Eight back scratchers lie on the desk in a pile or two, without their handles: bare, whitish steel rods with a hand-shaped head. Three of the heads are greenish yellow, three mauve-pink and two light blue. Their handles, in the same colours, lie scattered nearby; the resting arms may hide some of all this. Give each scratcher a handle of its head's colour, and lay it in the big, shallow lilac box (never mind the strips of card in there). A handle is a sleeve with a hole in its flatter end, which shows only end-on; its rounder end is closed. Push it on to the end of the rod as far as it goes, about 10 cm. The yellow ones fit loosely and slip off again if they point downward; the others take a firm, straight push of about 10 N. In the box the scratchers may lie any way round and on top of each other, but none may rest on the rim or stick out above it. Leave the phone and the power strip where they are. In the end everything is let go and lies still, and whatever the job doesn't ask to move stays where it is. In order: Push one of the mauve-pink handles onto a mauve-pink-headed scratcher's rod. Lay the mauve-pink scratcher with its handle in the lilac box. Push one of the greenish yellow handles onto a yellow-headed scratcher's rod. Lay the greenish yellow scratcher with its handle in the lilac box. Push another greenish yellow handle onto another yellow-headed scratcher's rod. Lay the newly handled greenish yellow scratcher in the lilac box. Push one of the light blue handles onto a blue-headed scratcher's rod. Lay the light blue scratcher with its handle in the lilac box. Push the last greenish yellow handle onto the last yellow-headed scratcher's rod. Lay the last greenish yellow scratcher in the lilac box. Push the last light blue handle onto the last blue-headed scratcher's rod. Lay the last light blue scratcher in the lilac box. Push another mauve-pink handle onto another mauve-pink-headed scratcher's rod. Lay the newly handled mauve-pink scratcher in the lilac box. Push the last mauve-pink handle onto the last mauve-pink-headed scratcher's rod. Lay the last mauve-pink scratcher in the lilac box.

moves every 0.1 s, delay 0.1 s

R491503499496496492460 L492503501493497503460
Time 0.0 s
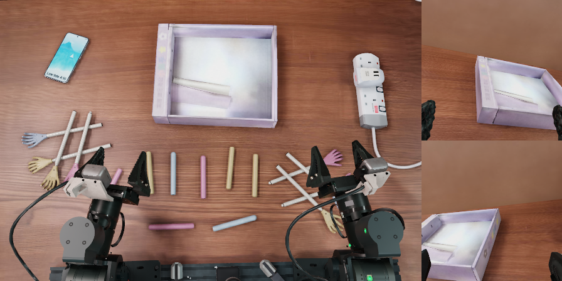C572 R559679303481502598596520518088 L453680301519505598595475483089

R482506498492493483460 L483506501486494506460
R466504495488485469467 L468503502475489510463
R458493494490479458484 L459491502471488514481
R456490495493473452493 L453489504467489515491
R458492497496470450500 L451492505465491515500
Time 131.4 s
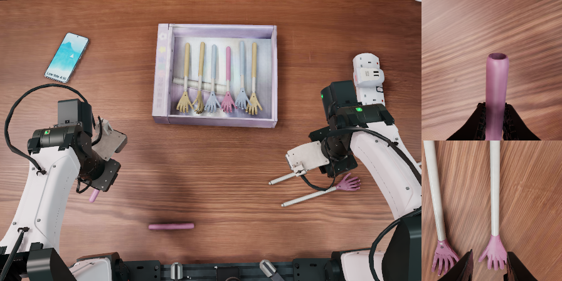C572 R562710303500600499466501594026 L437708293501600500591499459012

R503539500497500497505 L524495513514523501490
R503543491493500497500 L531496517518531501490
R502536489493499498500 L537499513518536503490
R501529491494499499500 L537502510517538504490
R501524492495499499500 L537503510518538506490
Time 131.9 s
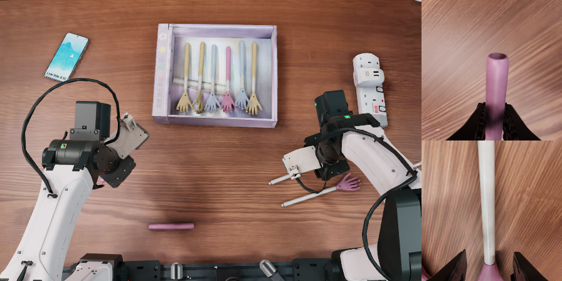C572 R562723303502600499466502594033 L448703303503596527573516433012

R501521491495499499500 L536504510519538507490
R500515492495500499500 L535504510519538509490
R500514491495500499500 L535505509519537511490
R500514491495500499500 L535505510521537512490
R501514491495500499500 L535506509522536513490
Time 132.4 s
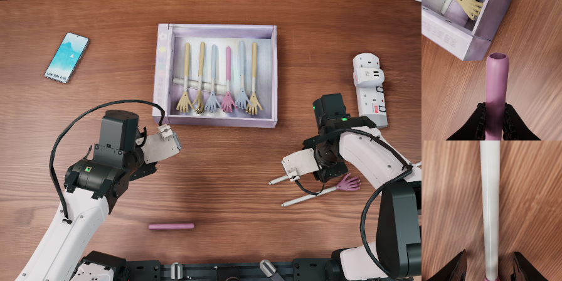C572 R563726303502600498465502594033 L463698312517582555533548419012

R500513493496500499467 L534507509522535515490
R500512495496500499467 L535508508523534516490
R500510492495500499490 L535509509524533517490
R500509493495500499493 L536514508524532518490
R500498493496500499493 L536517507524531519490
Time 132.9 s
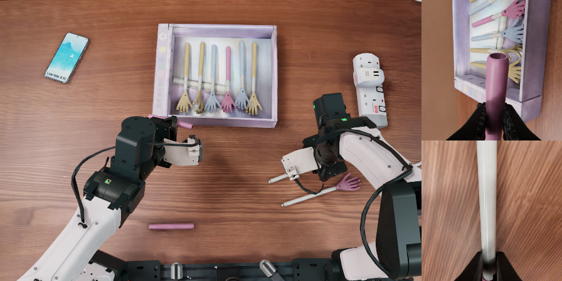C572 R562726304502600501465500594008 L479691322535556575493581442012

R500488494496500499493 L537518506525530520490
R497467495 L537519500525527519490
R493447503502500501493 L537521494524524518490
R484444507504515504493 L534524481513516514490
R477453501501529507493 L531526473503509511490
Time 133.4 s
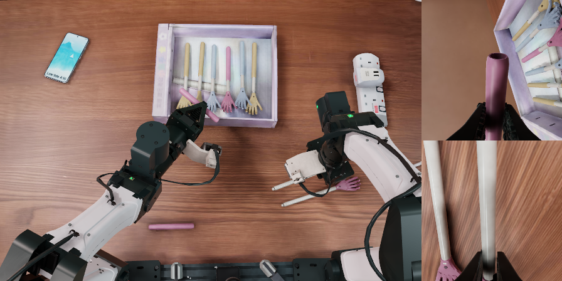C572 R563716299503600493467508594008 L495688328554530578466593488012

R467468487494541509493 L519522476498503507490
R461474480490548510493 L506519486498498505490
R456475477488552508493 L497518492498496504490
R455475477486554507493 L496519492497497503490
R455475477484555504493 L496518493497497503490
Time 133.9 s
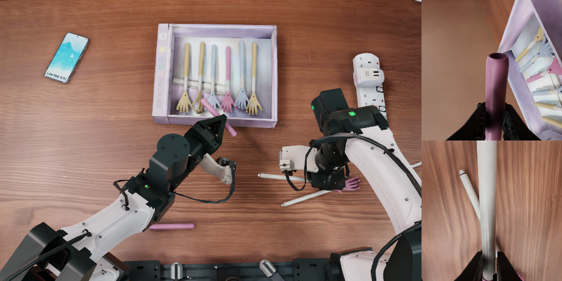C572 R554705289492598481514520597008 L504690322559531575460591494012

R455475477481555501493 L496517493497498502490
R455478491485545501493 L496516494497498502490
R455482505489534501493 L495516494497498502490
R465487510493522501493 L495516494497498502490
R475493508494513501493 L495516494497498502490
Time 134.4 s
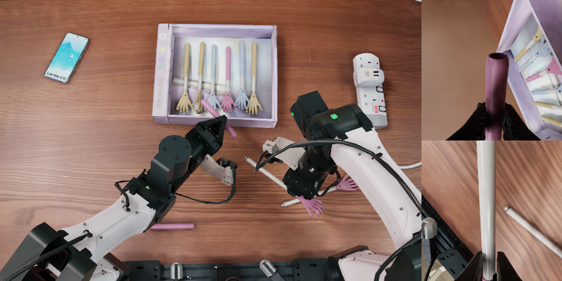C572 R540699283480594472560534573008 L504690322558531575459591494012

R483495506496508501493 L497513495498499501490
R485495507498504502493 L498508498
R487495506498502502493 L499506499
R488495506 L500505499
R489495505 L500503500
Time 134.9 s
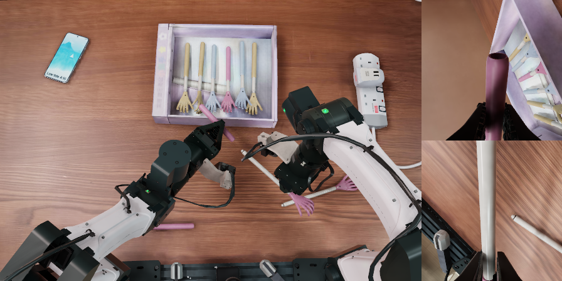C572 R537698285479593471566536566008 L503693320557533576458590492012

R489495504 L500502500
R489496503
R490496503
R492497502
R495498501
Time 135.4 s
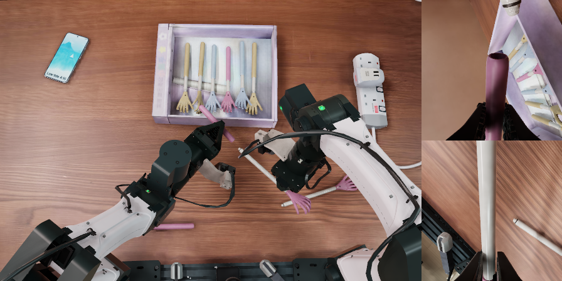C572 R535698285478593470566537565008 L503694320557534575458590491012

R497499501
hold
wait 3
L501502498500502502490
L502504496500504504490
L504504495500505503490
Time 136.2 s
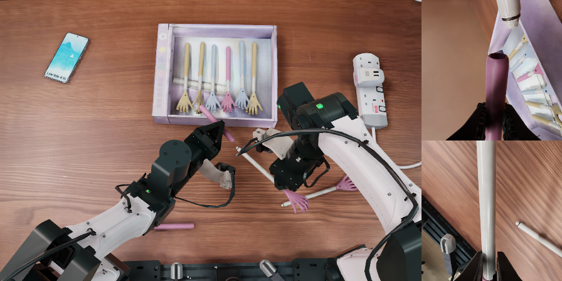C572 R534697286477592470566538565008 L503694320557534575458590491012

R501500500501499500493 L506503493500507503490
R500500500501498501493 L510502491499509502490
R501500500501497501493 L512502489499511501490
L511500490501511502490
L509499492503509504490
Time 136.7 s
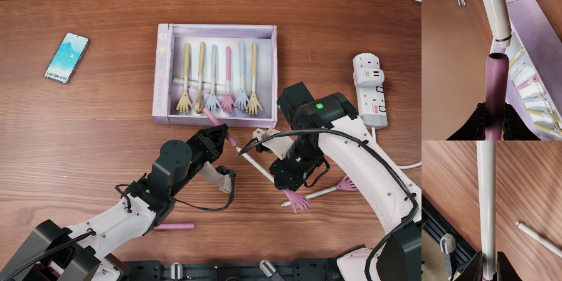C572 R534697286477592470565538566008 L505695318561535571456590494012

L506499494506509506490
L505499495508508508490
L505500495507508508490
L505500496506507507490
L505502495502505504490
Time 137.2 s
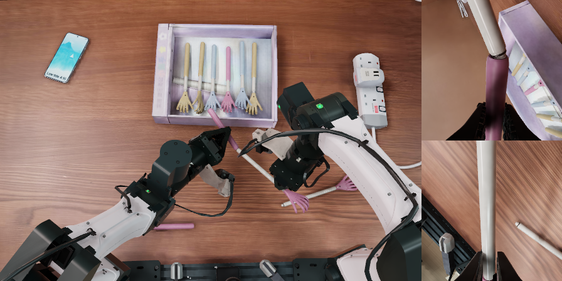C572 R534697286477592470564538567008 L506695317564535568451587502012

L505504494499503503490
L505509492487495493490
R500500500500502500493 L504513491476488484490
L504514490471485480490
L503513490471484479490
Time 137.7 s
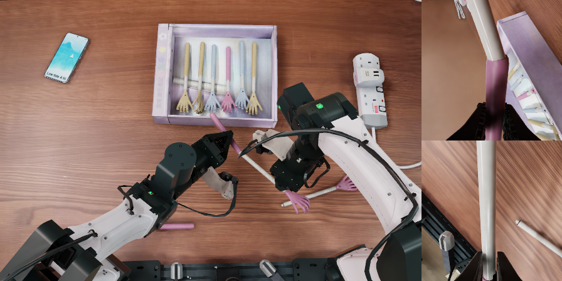C572 R534697285478592469564538567008 L507697315564538567456589490012

L503509493479488485490
L502505495487493490490
L501502498494497495490
L501501498497499498490
L501501498
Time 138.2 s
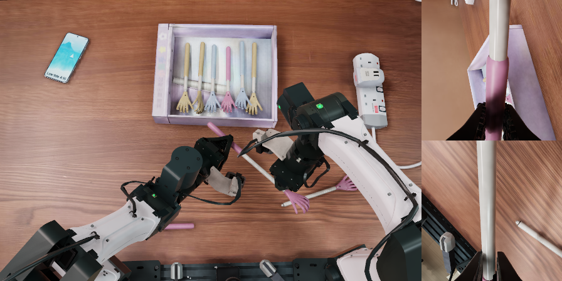C572 R534697285477592469565538566008 L508699313561542567473591468012

L501501498
L501501498
L501501498
hold
hold
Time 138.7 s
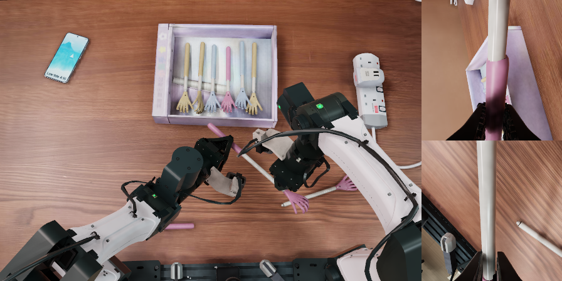C572 R534697285477592469565538566008 L508700313561543567474590467012

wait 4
R497498502501500501493 L507499493499504499490
R494497504502501503493 L514498486499508499490
R488494509503501506493 L524497475497515497490
R482491513505501509493 L532497466496521495490
R479489516506501511493 L535496461495525493490
R475486519507501514493 L542495451494530492490
R471484521508501516493 L547495443493533491490
R468482523509501518493 L551494436492537490490
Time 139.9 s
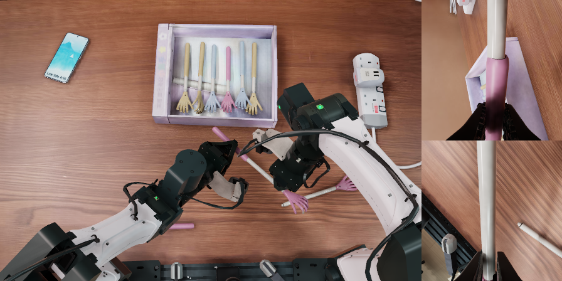C572 R533697285476592469565539565008 L511700310564543564472590467012

R468481524509501518493 L553493432492538490490
R467480525510500518493 L557493426491539490490
R468481524510500518493 L561492421491539491490
R469481524510499518493 L564491419491538490490
R469481524510499518493 L568489414491538490490
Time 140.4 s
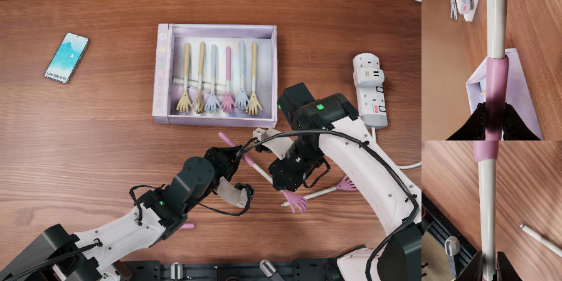C572 R533697285474592470566540564009 L515699306565543563473590467011

R468481525510499518492 L569489413491538491490
R500500500500500500492 L500500500500500500490
R500500500 L500500500
R499500502 L495501506
L497501503
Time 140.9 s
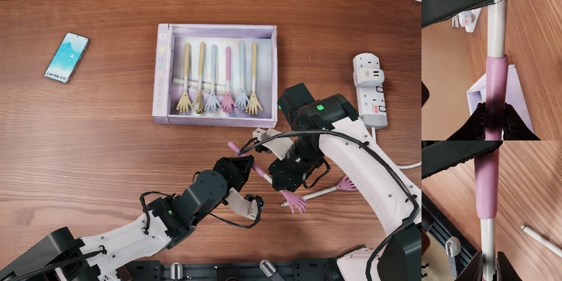C572 R532697285473591470566540564008 L519699301566542562473590467012

L497501503
L497501502
L497501503
R500500501 L497501503
R500501501 L498501503
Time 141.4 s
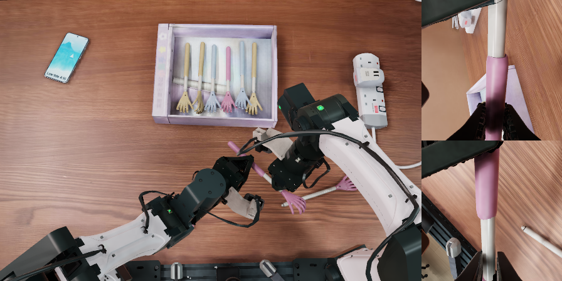C572 R532697285473591470566540563008 L519699301567542561472590467012

R500501500 L499501503
R500502499 L500501502
R500502499 L500502502
R501502499 L500502502
R501502499 L500502501
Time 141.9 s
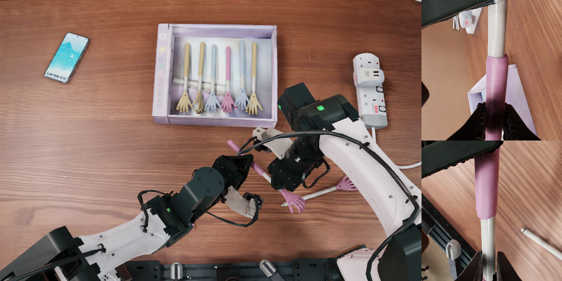C572 R532697286472591471566540563008 L519699302567542561472591468012

R501502498 L500502501
R501502498 L500502501
R501501498
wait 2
R500501499 L499501501
R499501500499500500493 L499501502
R499501501 L499501503
R498501502500501500493 L498501503500500500490
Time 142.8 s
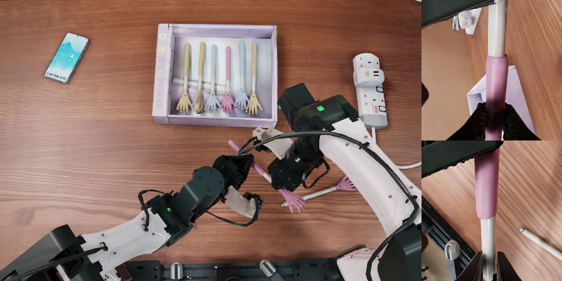C572 R532697286473592471566540563008 L519699302568542560472591468012

R498501502 L498501503
R498501501 L498501502
L498501502
L498500502
L498501502
L498500502
hold
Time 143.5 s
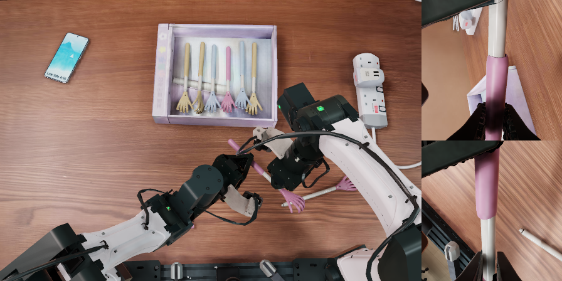C572 R532698286472592472567539563008 L519699302569542560472591468012

R499501500
R499501501 L499501502500500501490
R499502501 L499501502
R499502501 L500501502500501501490
R499502501
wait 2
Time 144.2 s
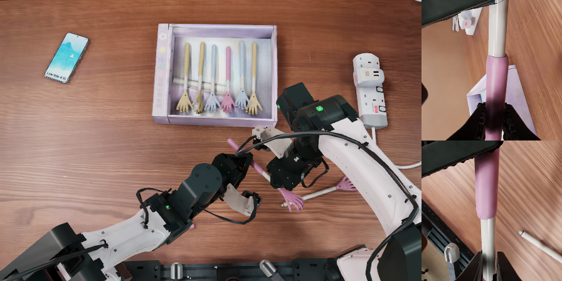C572 R532698287472592472567539563008 L519699303569542559472591468012

hold
hold
L502499500
L502498500
L502498501
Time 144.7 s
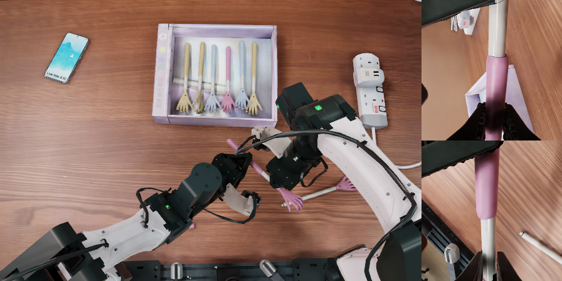C572 R531698287472592471567540563008 L518700303569543559472590467012

L502498501
L502497501
L502497501
L501497501
L501497501
L501497500
L501497501
L501497501
L501498500
L501498500
L501498500
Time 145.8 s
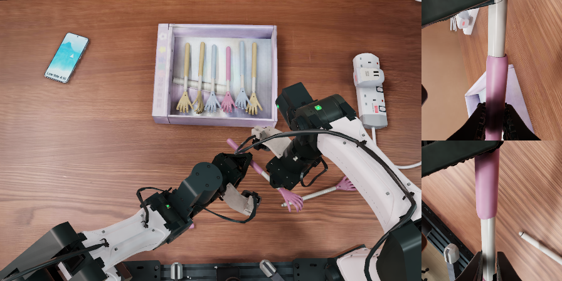C572 R531698287472592472567540563008 L518700303568543559471590468012

L501498500
L501498500
L501498500
L501498500
L501498500
L501498500
R496498503501500501493 L507498493500504498490
R493496505502501503493 L513497486499508497490
R487493510504501506493 L524495472497516495490
R481490513505501510493 L534494458495523493490
R476486517506501513493 L542492445493529492490
R471483520507501516493 L549490433492536490490
R468481522508502518493 L553488424491540489490
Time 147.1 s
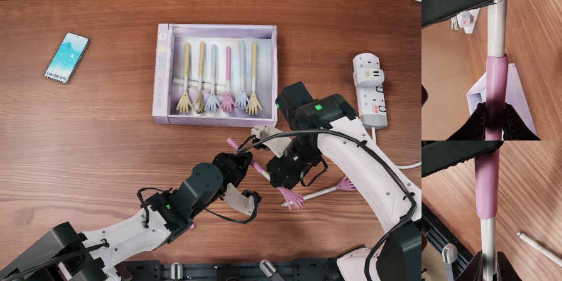C572 R532698287473592472566539564008 L519700303568543560471590468012

R464478525509502520493 L556486416489545488490
R463477526510501521493 L558485412489547488490
R462476527510501521493 L558485409488548487490
R463476526510500521493 L558485409488547487490
R464477526510500520493 L557485410488546488490
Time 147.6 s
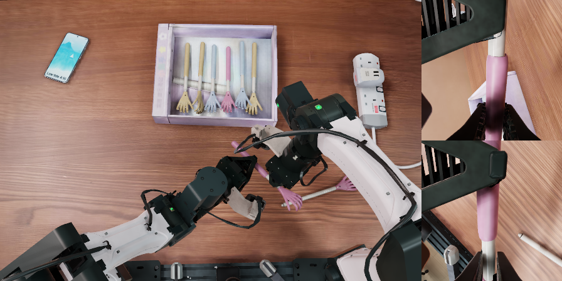C572 R531698288472592472567540563008 L521699301570542558470591470012

R466478524510500519493 L552486418489542489490
R468480522509500518493 L549487424489540489490
R477486515506501513493 L537491446492528492490
R486492508503501507493 L525495468495517494490
R494496502500501503493 L513498484497507497490
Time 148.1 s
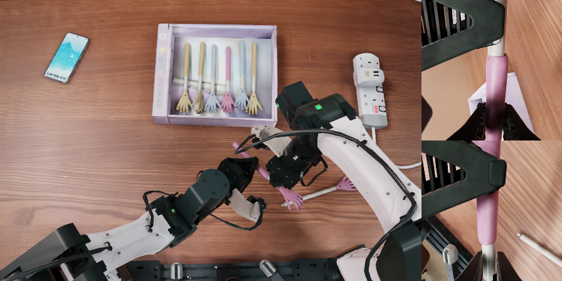C572 R531698288472592472567539564008 L521699300569542559470591469012

R502500496498501498493 L500501500499497500490
R501500497
R500500498
L502500498
L502500498
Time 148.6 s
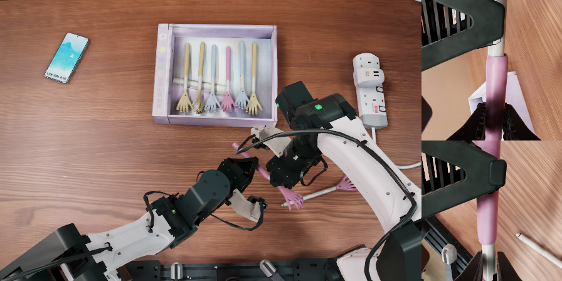C572 R531698288473592473566539564008 L521699300568542560471591470012

R500500498 L502500498
L502500498
L501500498
hold
hold
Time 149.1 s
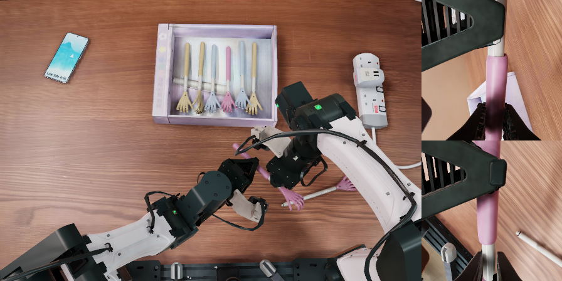C572 R532698287474592472566538565008 L522699300568543560471590468012

hold
hold
L501499500500500499523
L501499500500500499523
L500500500500500499516
